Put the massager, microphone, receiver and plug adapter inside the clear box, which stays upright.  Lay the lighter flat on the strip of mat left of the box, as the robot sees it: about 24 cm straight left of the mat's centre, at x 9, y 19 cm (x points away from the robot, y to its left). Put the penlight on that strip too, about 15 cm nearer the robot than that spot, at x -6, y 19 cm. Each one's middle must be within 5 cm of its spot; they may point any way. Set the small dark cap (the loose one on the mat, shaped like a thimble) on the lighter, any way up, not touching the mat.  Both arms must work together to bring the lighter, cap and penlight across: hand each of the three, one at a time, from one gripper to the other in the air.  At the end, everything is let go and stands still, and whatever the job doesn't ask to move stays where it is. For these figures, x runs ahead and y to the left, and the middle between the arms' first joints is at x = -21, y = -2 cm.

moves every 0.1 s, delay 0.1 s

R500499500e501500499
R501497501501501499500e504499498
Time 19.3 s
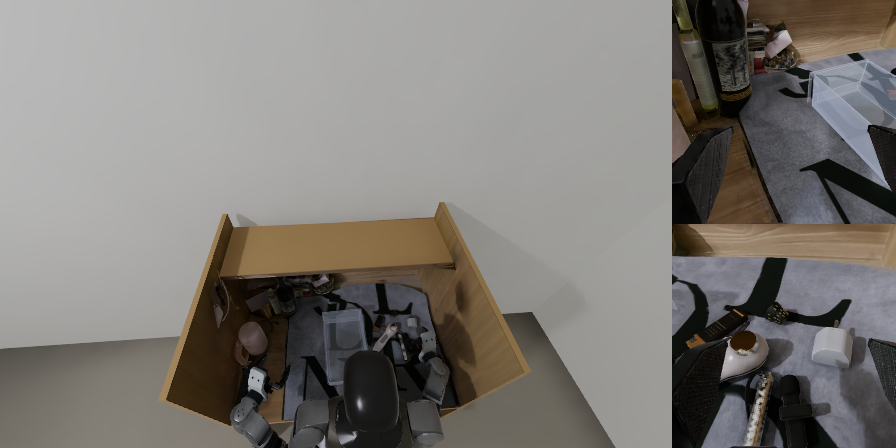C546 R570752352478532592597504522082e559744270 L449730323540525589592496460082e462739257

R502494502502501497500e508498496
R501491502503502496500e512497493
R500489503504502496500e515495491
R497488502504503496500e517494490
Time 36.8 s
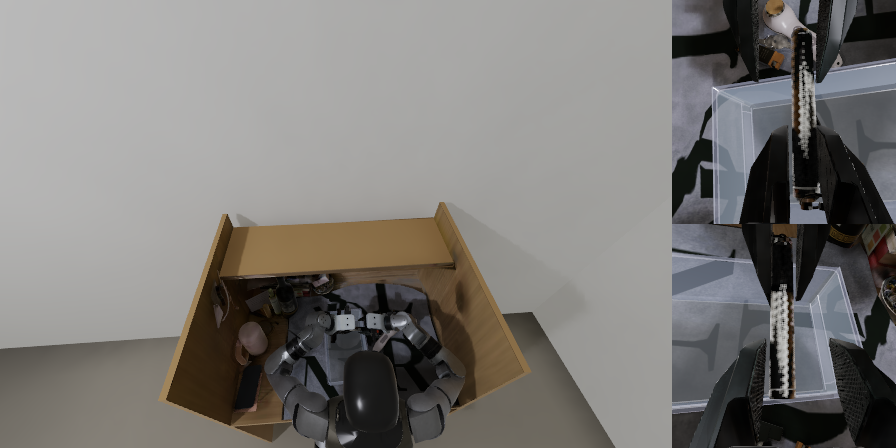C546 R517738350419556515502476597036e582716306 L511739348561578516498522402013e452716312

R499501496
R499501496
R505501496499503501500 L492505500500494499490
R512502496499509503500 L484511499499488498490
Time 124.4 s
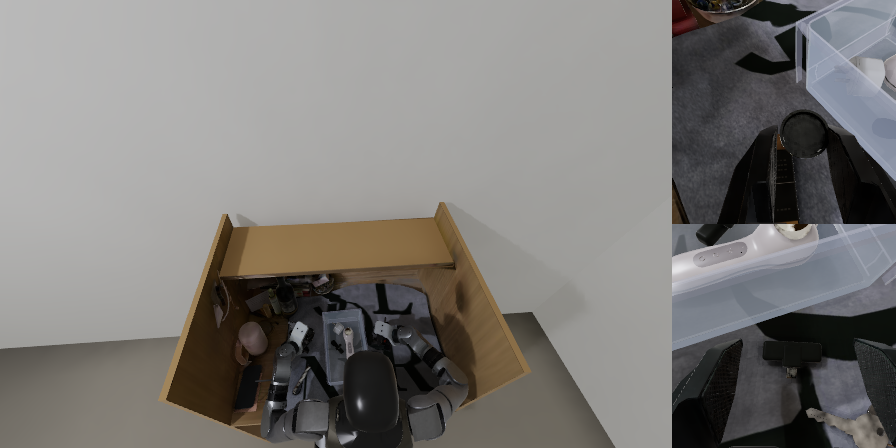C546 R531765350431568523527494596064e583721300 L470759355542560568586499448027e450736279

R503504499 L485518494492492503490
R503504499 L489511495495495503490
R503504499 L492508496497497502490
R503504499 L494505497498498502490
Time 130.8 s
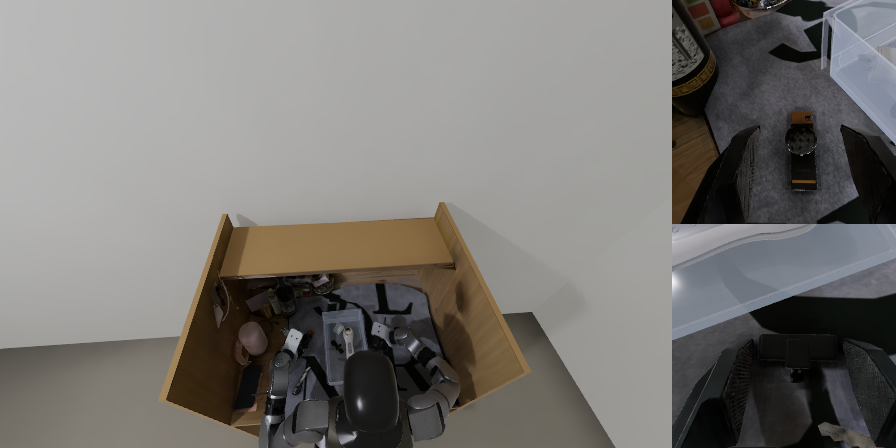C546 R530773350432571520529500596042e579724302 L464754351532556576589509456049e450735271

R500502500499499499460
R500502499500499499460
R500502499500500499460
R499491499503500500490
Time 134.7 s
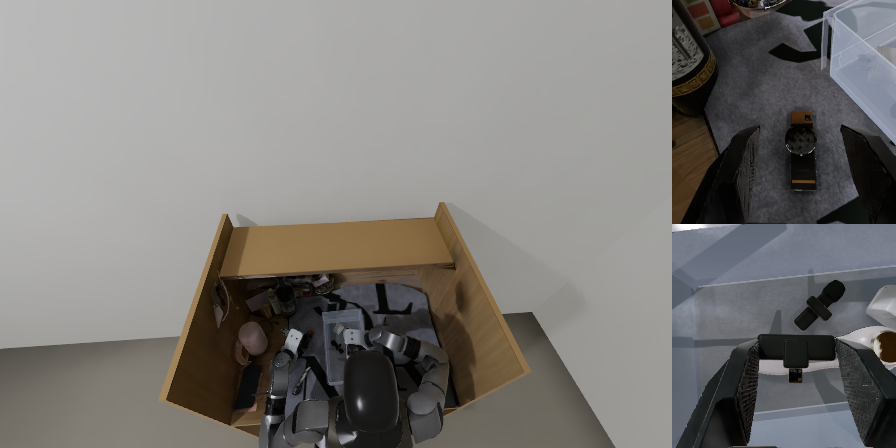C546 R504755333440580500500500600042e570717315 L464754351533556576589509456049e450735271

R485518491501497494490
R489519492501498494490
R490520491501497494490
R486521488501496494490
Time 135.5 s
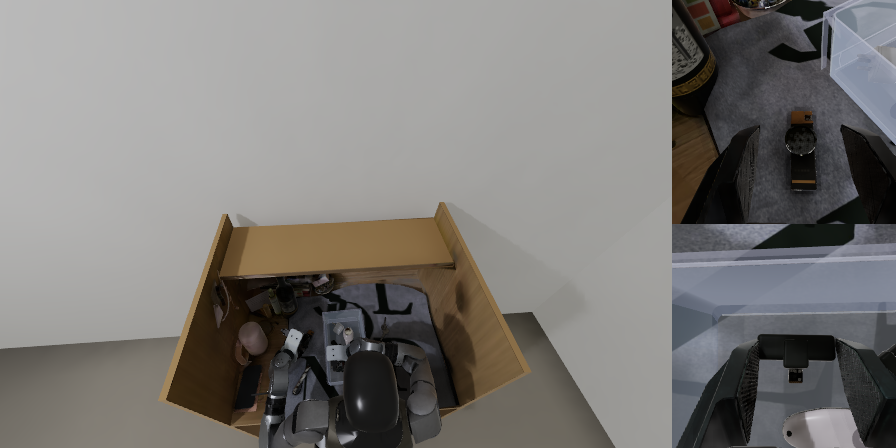C546 R494767326449586495493502600042e558722316 L464754351533556576589509456049e450735271

R499511498
R500510498
R499510498
R499510498502498498490
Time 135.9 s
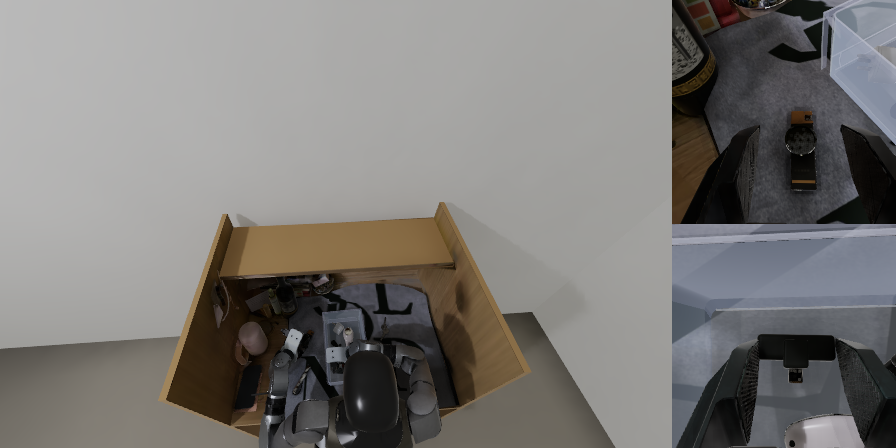C546 R495771325451587495493502600042e557723316 L464754351533556576589509456049e450735271

R499509498
R499506499501499499516
R499503500501499500516
R499502499501499499514
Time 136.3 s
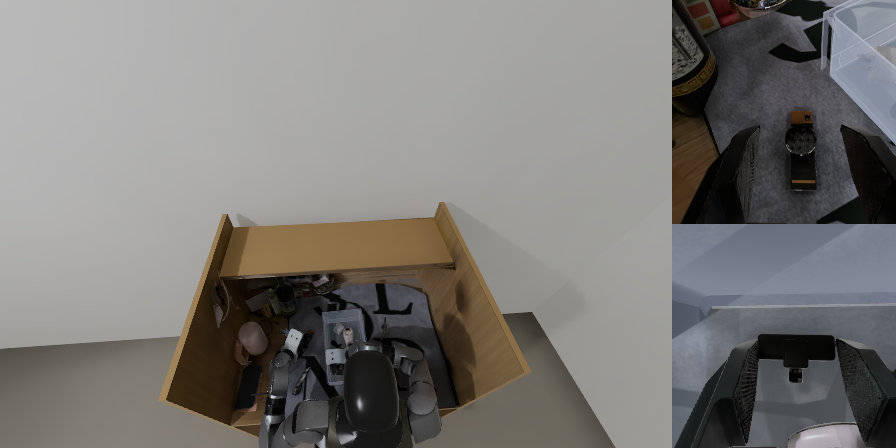C546 R494773325451587495493502600055e556724315 L464754351533556576589509456049e450735271

R499502499
hold
hold
hold
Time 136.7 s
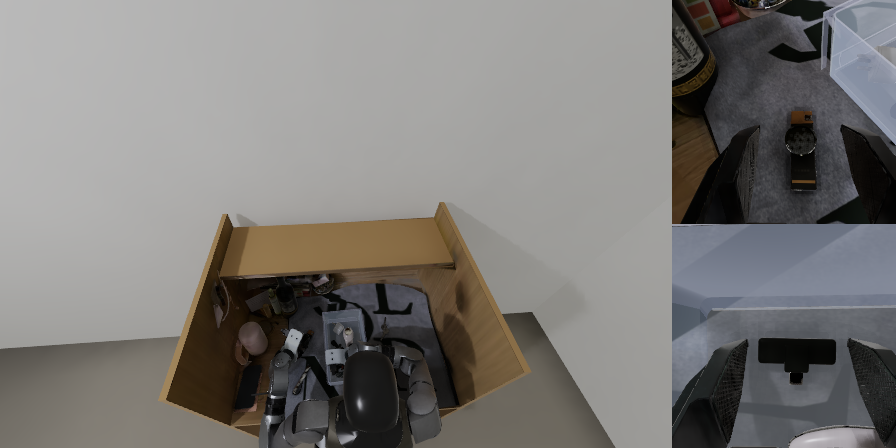C546 R494773325451587495492502600058e556724315 L464754351533556576589509456049e450735271

hold
hold
hold
hold
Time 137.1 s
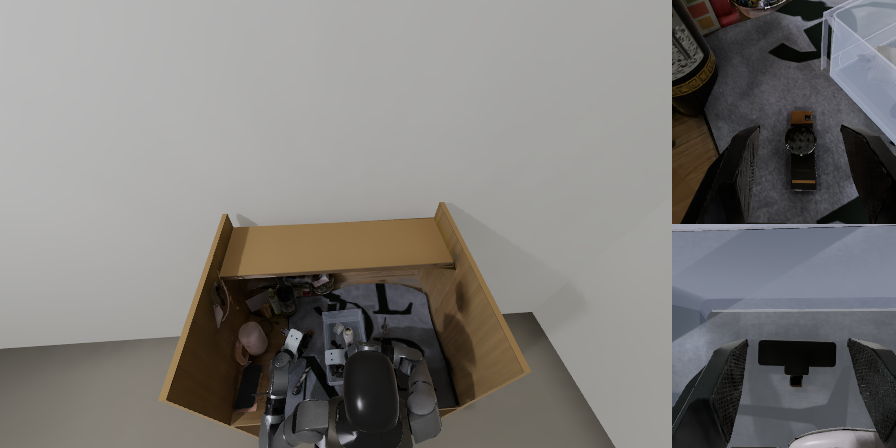C546 R494773325452587495492501600058e557724315 L464754351533556576589509456049e450735271

hold
R503484501502500504500
R504467503504499508500
R504447500508498514500
R505438497511499516500
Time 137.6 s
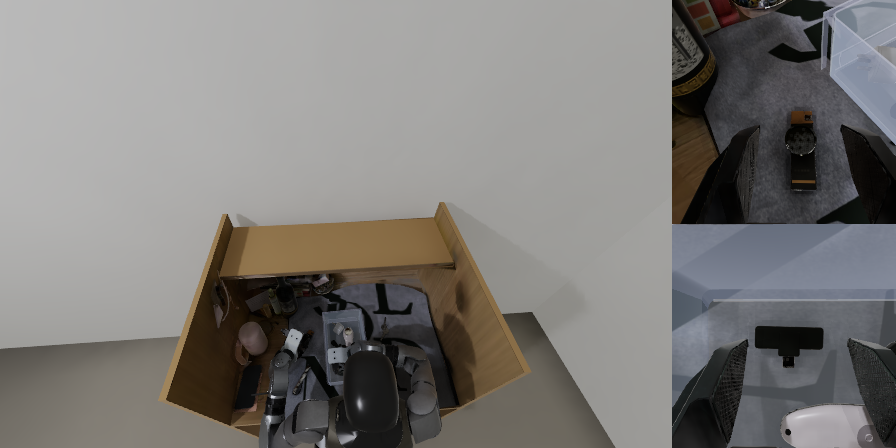C546 R496765326447585500492495600058e561722315 L464754351533556576589509456049e450735271

R505444496511499514500
R503453495508499511500
R501472497504500507500
R500486499502500504500
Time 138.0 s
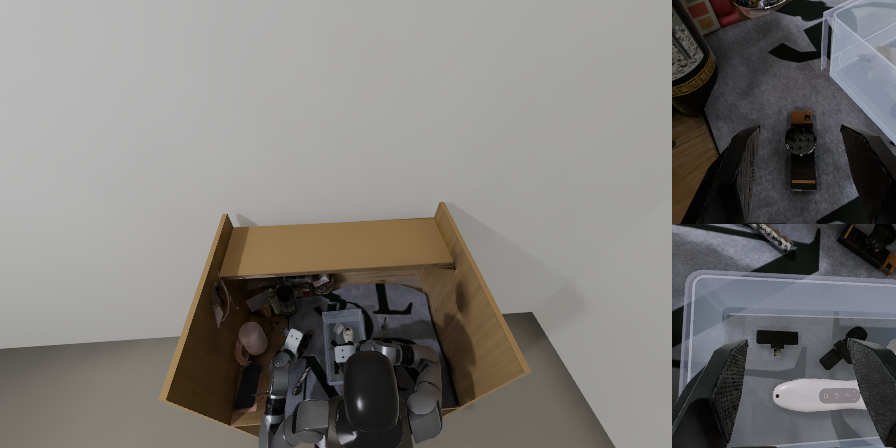C546 R499749325437577509493483598058e567720315 L464754351533556576589509456049e450735271

R499495500
R499498500
R499497499
R499497499
R499498499
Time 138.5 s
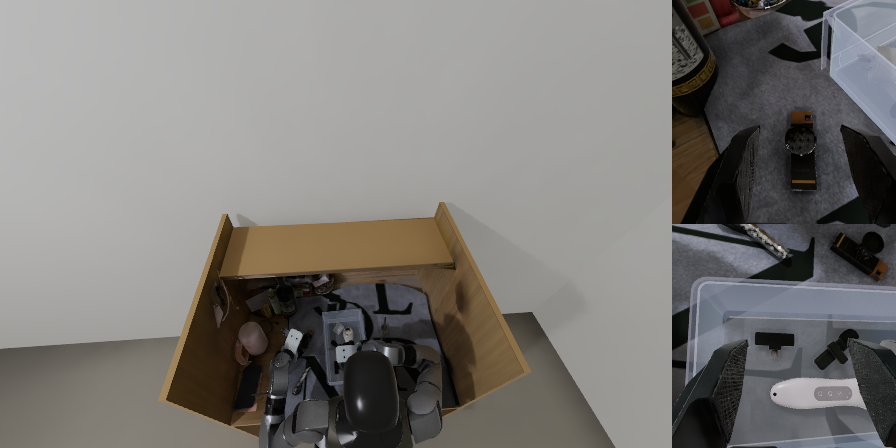C546 R499748325437577510493482598058e567719315 L464754351533556576589509456049e450735271

R499498500
R499498500
R499498500
R499498500
R499498500
R499498500
hold
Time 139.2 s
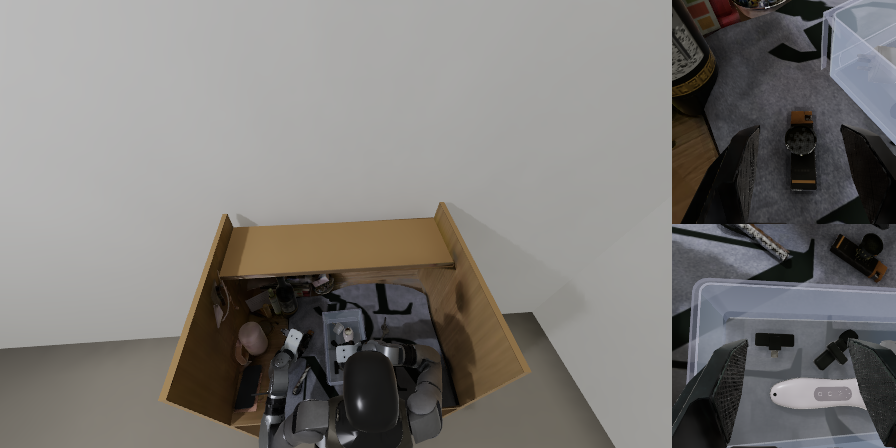C546 R498748325436576510493482598058e567719315 L464754351533556576589509456049e450735271

hold
hold
hold
hold
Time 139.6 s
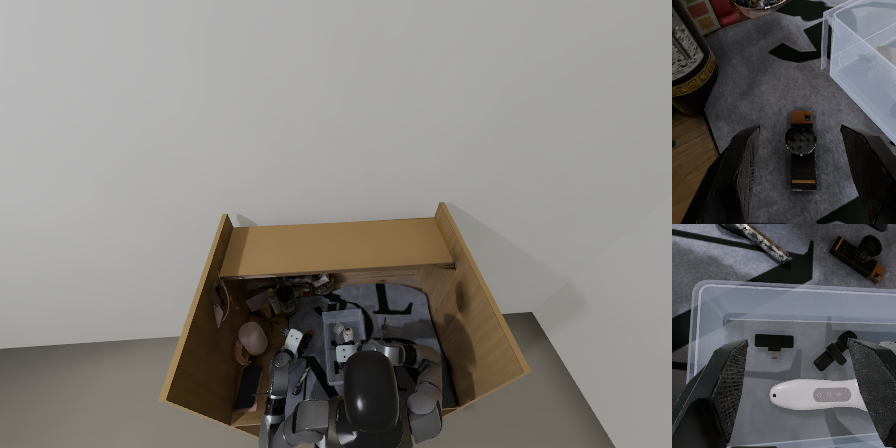C546 R498748325436576510493482598058e567719315 L464754351533556576589509456049e450735271

hold
hold
hold
hold
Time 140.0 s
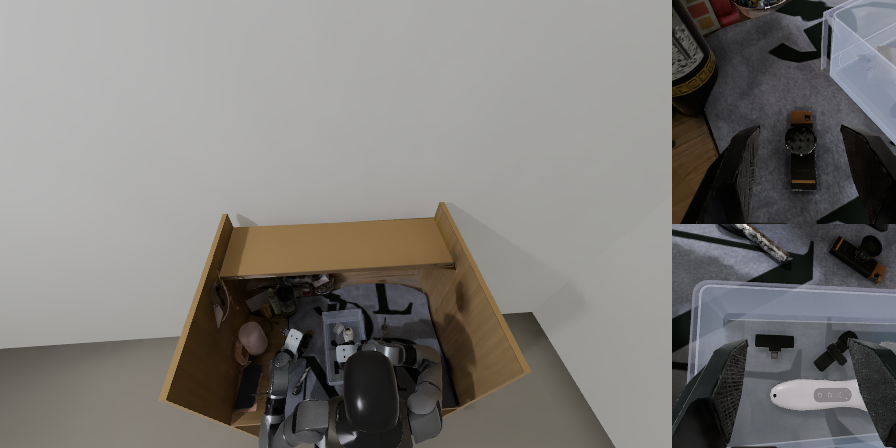C546 R498748325436576510493482598058e567719315 L464754351533556576589509456049e450735271

hold
hold
hold
hold
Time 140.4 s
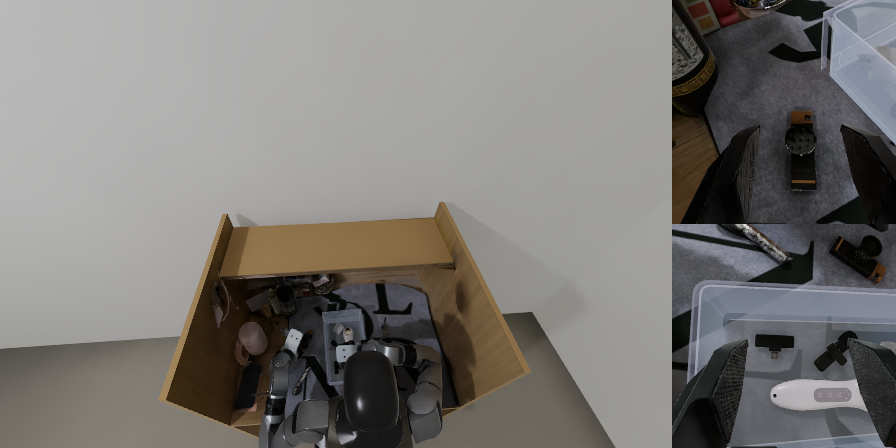C546 R498748325436576509493482598058e567719315 L464754351533556576589509456049e450735271

done
